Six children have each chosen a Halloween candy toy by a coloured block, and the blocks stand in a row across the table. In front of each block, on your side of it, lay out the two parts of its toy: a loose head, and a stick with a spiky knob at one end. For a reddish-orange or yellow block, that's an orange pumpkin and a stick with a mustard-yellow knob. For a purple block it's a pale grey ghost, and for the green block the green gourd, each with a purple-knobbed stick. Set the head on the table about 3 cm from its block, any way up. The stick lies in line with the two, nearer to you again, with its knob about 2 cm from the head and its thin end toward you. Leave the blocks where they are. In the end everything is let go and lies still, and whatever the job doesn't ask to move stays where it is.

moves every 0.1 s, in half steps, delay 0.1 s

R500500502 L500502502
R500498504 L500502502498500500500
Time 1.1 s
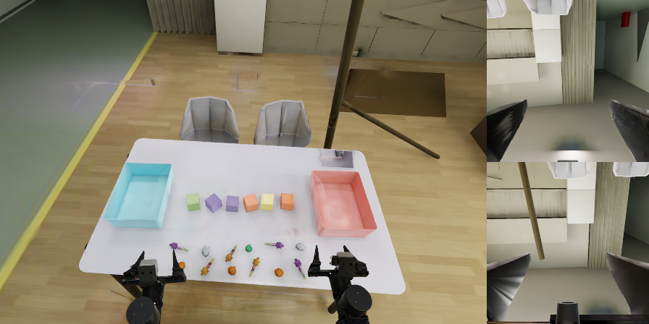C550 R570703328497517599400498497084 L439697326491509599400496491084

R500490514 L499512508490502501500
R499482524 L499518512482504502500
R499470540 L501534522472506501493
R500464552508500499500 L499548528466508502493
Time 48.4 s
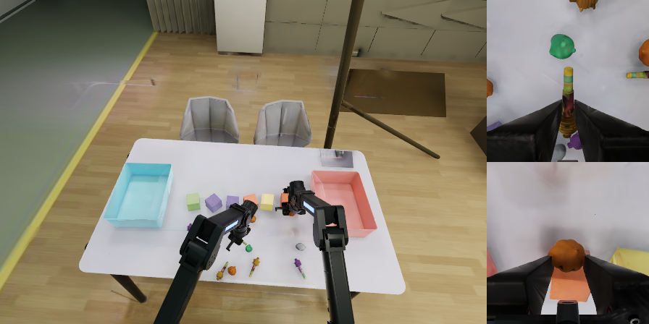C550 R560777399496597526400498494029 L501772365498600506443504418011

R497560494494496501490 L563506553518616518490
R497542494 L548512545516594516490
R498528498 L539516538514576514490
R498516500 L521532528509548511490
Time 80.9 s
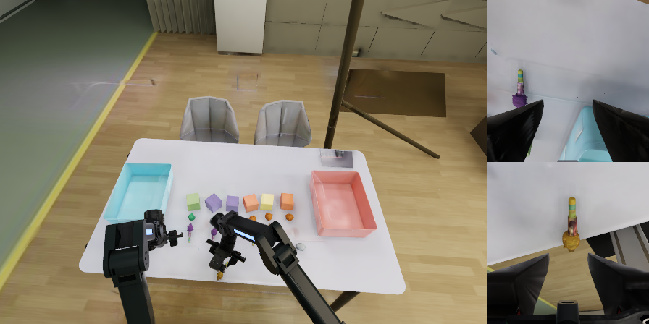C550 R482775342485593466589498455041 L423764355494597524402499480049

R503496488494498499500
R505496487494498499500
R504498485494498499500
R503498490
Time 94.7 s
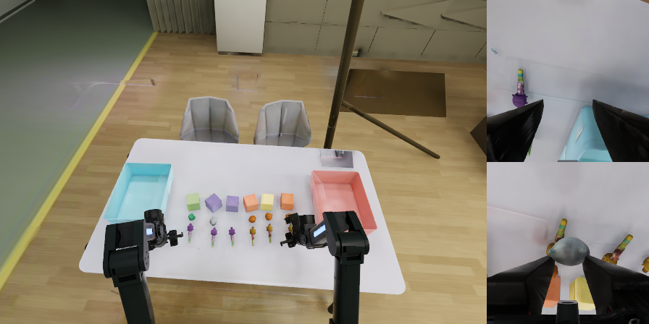C550 R557776368486591538405498470029 L423764356494597524402499480050

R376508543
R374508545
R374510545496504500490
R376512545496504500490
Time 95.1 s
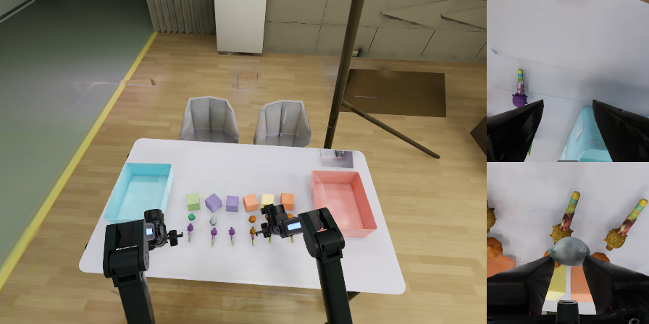C550 R531775379485591539405497469029 L423764356494597524402499480050

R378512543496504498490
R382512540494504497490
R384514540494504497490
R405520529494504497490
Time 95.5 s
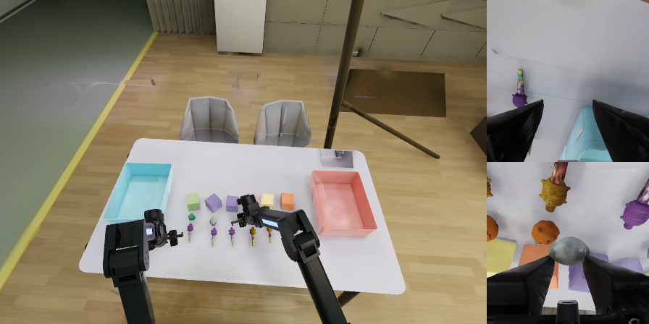C550 R505775391484590540405496470029 L423764356494597524402499480050

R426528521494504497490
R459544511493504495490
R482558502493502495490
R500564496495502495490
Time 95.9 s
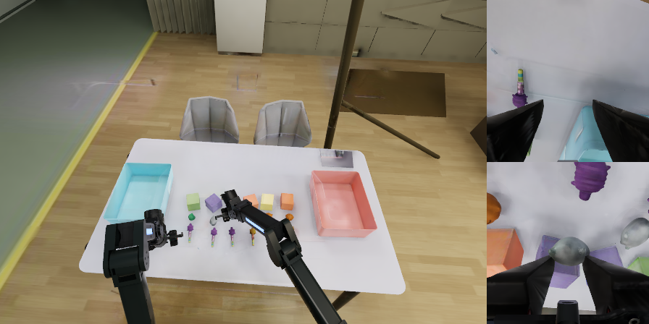C550 R490778396484591539405495470029 L423764356494597524402499480050

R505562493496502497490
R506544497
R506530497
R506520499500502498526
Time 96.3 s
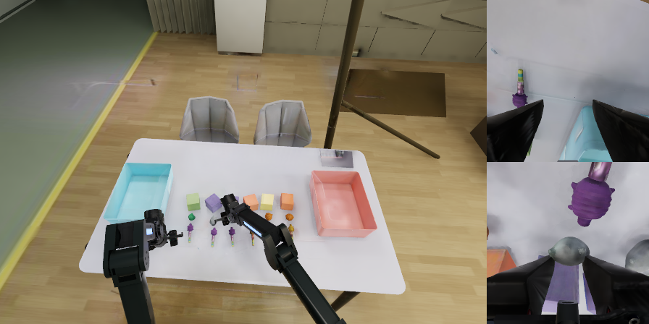C550 R490785396485592537404496471029 L423764356494597524402499480050

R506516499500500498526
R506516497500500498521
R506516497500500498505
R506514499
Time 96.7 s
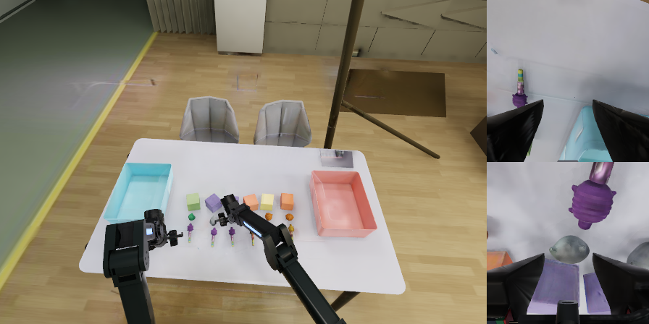C550 R490786396485592537404496471052 L423764356494597524402499480050

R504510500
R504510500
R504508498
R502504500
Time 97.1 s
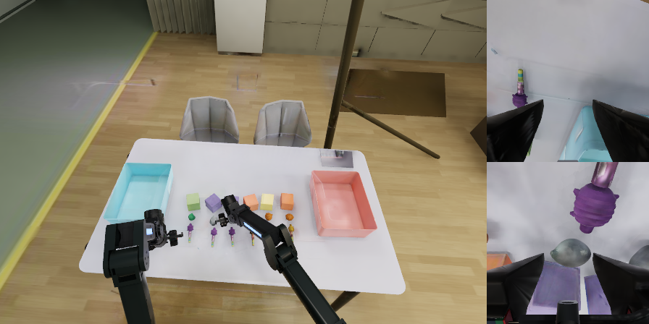C550 R491787396485592537404496471053 L423764356494597524402499480050

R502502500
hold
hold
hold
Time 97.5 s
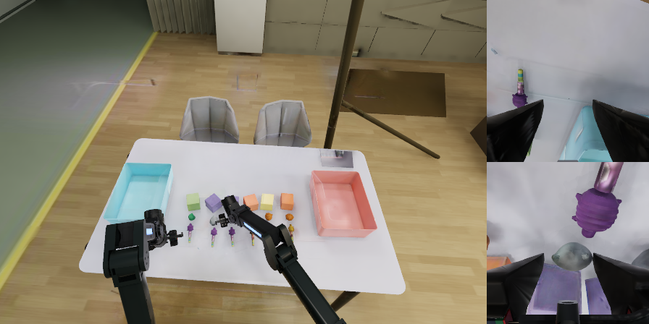C550 R491788395486592537404497471053 L423764356494597524402499480050

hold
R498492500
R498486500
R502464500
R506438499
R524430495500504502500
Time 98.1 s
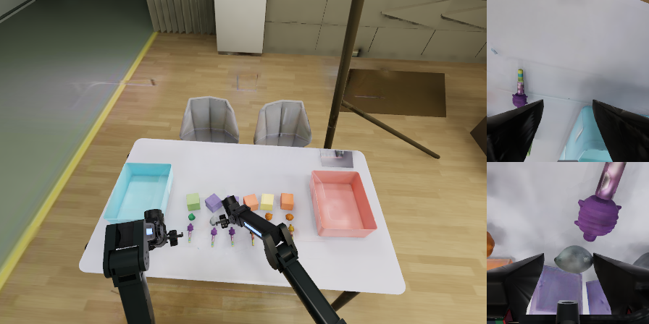C550 R492786394487593535404497471053 L423764356494597524402499480050

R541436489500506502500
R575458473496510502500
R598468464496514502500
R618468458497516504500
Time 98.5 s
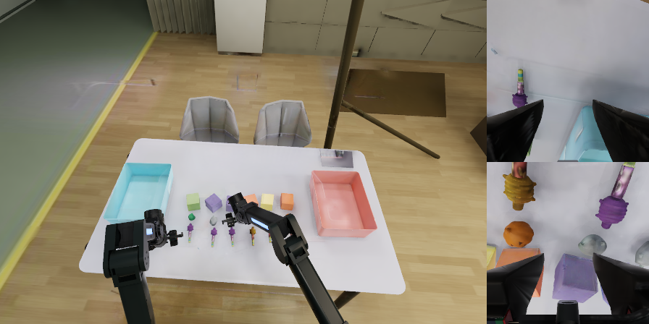C550 R503777389489594533403498474053 L423764356494597524402499480050

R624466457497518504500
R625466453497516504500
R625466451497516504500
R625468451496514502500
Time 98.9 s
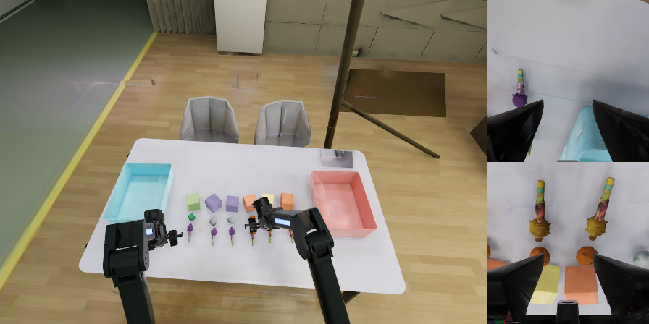C550 R528772378493595530401497487053 L423764356494597524402499480050

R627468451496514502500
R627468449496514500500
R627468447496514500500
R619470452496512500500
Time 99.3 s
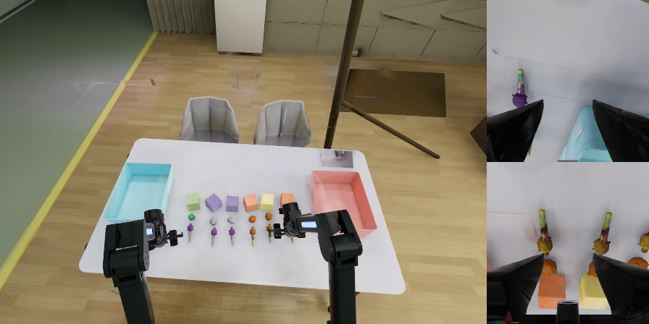C550 R550768368496596526400497496053 L423764356494597524402499480050

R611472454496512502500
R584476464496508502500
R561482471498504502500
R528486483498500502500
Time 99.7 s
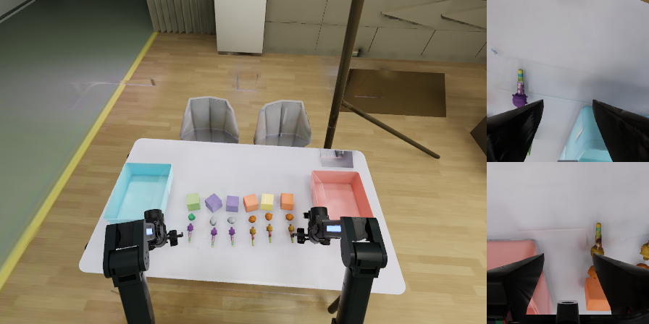C550 R574763359500597523400498507053 L423764356494597524402499480050

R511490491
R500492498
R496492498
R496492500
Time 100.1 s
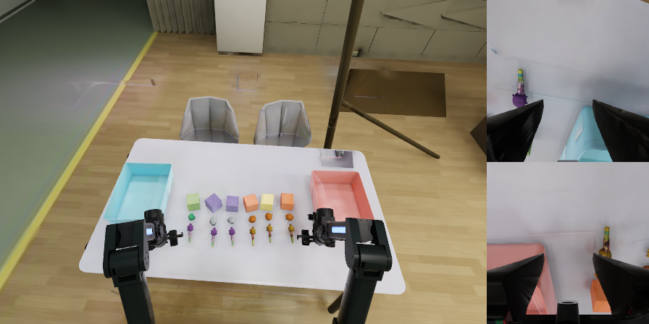C550 R577763357499597522400498507053 L423764356494597524402499480050

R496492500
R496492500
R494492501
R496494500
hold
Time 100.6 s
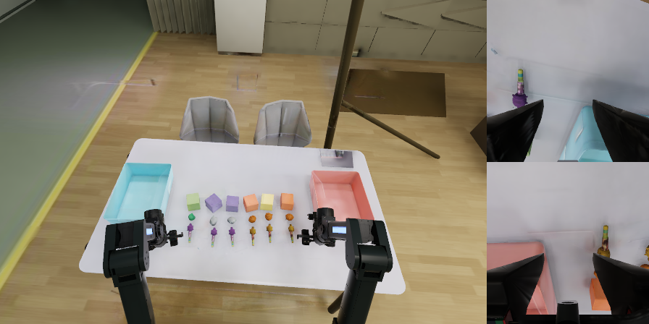C550 R577762357499597523400497507053 L423764356494597524402499480050

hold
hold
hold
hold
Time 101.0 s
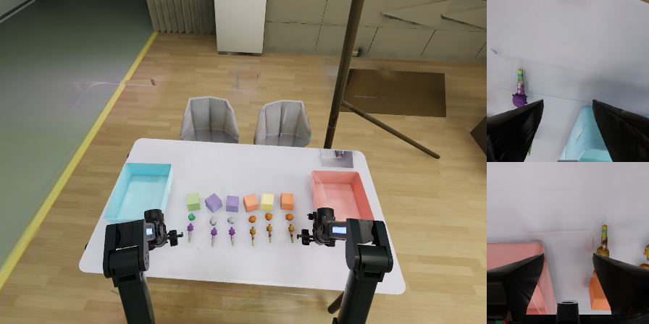C550 R577762357498597523400497507053 L423764356494597524402499480050

hold
hold
hold
hold
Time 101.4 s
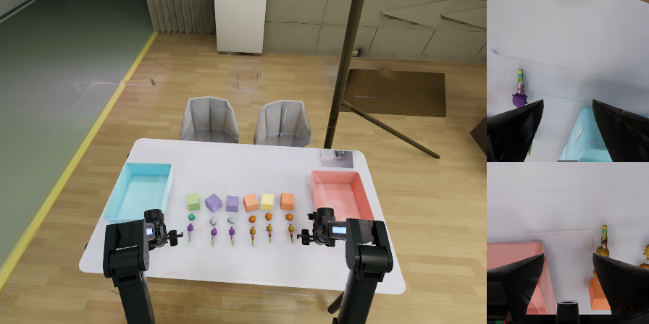C550 R577762357498597523400497507053 L423764356494597524402499480050

hold
hold
hold
hold
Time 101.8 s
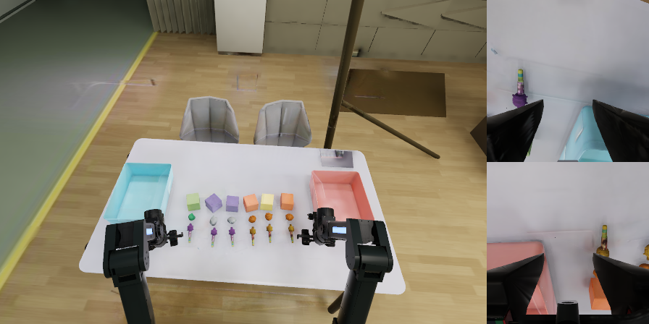C550 R577762357498597523400497507053 L423764356494597524402499480050

done
